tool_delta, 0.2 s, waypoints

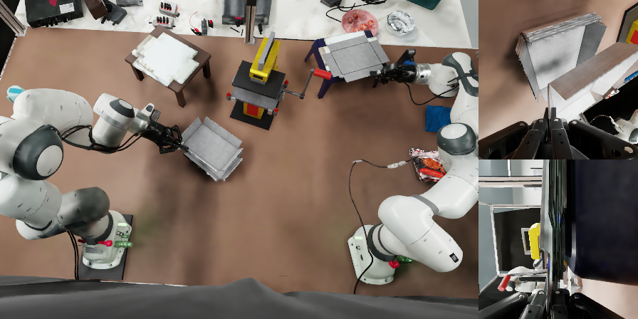R 592 1118 806, -100 1 -1, 1 100 0, 3. L -196 1141 469, 80 55 -26, 54 -45 71, 3. Camera 1286, 2 94 35, 100 -2 0

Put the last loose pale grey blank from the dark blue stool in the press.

R500499500501501500497 L499499499501497504497
